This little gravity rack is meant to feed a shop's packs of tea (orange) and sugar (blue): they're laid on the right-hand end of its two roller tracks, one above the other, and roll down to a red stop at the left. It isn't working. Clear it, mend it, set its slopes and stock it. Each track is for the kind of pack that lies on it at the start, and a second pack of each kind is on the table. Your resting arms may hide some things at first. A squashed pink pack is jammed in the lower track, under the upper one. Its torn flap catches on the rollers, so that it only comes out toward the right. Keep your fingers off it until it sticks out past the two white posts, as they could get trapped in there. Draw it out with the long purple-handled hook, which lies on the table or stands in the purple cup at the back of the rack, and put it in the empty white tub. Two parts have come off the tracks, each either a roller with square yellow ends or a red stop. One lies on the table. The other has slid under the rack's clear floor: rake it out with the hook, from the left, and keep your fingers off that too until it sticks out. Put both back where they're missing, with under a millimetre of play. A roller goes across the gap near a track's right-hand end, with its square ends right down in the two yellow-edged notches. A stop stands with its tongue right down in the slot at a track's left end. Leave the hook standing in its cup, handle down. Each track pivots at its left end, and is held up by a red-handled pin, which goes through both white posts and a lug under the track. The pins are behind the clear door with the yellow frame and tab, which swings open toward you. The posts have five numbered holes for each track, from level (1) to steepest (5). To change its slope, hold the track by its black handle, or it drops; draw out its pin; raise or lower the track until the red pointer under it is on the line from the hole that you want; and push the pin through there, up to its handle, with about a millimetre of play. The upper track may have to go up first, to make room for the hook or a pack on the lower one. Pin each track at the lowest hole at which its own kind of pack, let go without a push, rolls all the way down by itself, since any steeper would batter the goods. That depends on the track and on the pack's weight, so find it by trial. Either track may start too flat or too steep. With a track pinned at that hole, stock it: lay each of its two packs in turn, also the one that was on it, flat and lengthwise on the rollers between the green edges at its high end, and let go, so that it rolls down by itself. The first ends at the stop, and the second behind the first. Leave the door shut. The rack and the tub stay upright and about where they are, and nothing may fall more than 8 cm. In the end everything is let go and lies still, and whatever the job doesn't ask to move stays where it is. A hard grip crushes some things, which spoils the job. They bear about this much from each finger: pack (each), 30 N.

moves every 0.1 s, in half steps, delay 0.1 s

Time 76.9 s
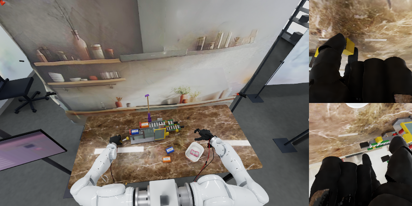C549 R582769390412547507485488402052e624716277 L413800394543587525450500586019e395722282

R418468440460514549495 L497380486513522509490
R416468439460514549495 L500368480515528511490
R416468439462514551500 L498362476515530513490
R416468439462514551500 L500362476515532513490
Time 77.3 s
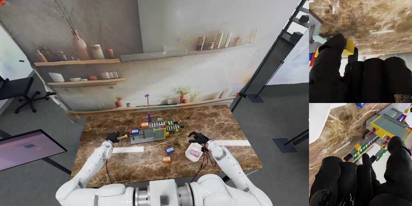C549 R566762378401514510485454412049e623716270 L413777391542588525465490593019e386709275

R418468442460514551495 L508372477517532511490
R416466441460514551495 L516378477517530511490
R431476459473510534500 L546408479515530513490
R446488476486506519500 L569430483515530513490
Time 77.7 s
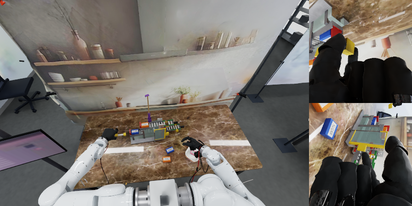C549 R549756367404483521498429430044e620720261 L416753386539588525488478597019e380693269

R461494489495502510500 L604462484515532511490
R470498496 L621478485517532511490
R486498501 L638492485515532509490
R496498500 L638496485513532509490
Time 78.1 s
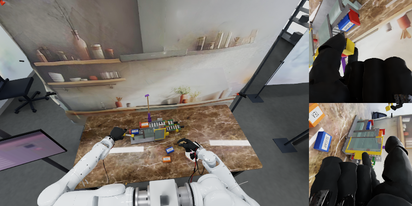C549 R542755365405478523501426433044e617723260 L437746383536590526512468594019e380694270

L639494487513532507490
L639494487515532507490e529576534
L640494485515532509490e535578539
L640492485513532507490
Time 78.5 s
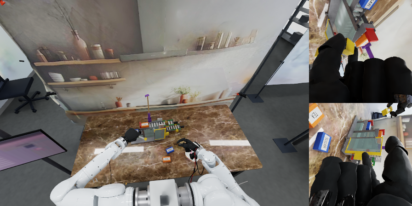C549 R542755365405477523502426433044e617723260 L464747380534590527536461585019e385707276

L639492487515532507490
L637492487515532509490
L637494487513532509490
L637494487515532509490
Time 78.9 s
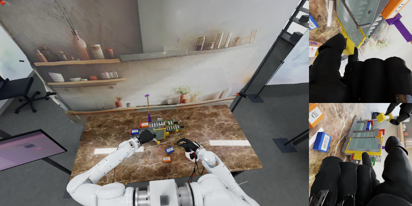C549 R542755365405477523501426433044e617723260 L491747377534590529557456569019e394719287

L617494489513526509490
L599496490510522507490
L569496495508516505490
L550496496506512504490
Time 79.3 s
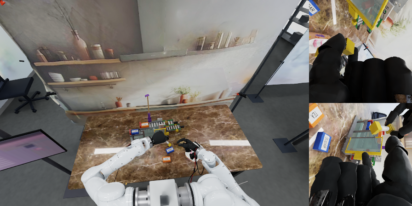C549 R542755365405477523501426433044e617723260 L512746374533589530570455555019e405726298

L524496500502506502490
L508498501e508508501
Le504508494
hold
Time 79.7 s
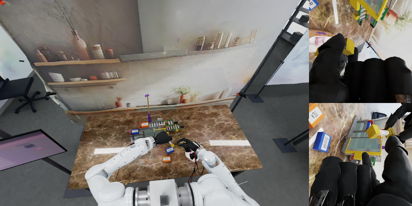C549 R542755365405477523501426433044e617723260 L518746374533590530574456551019e409727301

hold
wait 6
R484504499500502498500
R470508496498504498500
R456504495
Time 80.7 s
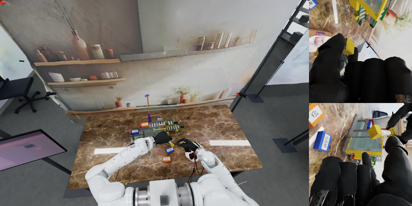C549 R542755365405479524500426433044e617723259 L518746374533589530574455551019e409727301

R452500496
R458498499500500500489
R468498498500500500489
R482498499500498502464
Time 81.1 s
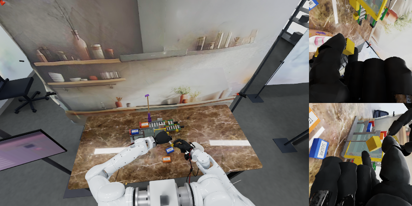C549 R533756364406479526498425434035e614727261 L518746374533589530574455551019e409727301

R490500499500498502468
R496500500500500500483
R496500498500500500483
R496500498500500500483
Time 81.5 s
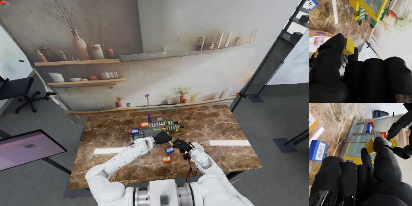C549 R531756365406479526499425434020e613728261 L518746374533589530574456551019e409727301

hold
hold
L502498498500500500527
L502498498500500500527
L502498498500500500518
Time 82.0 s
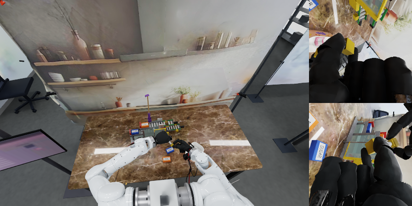C549 R531756364406479525499425434020e613728261 L518746374533589530574456551029e409728301

hold
hold
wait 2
L497484490
L496468478
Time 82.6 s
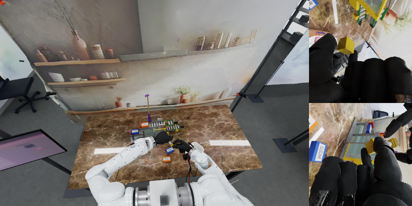C549 R531756364406479525499425434020e613729261 L518746373533590530574456551039e409727301

R498490526490510499490 L492458475
R494478552478520500490 L492456475
R484458581468530502490 L491464481
R480452601460536501490 L493472485
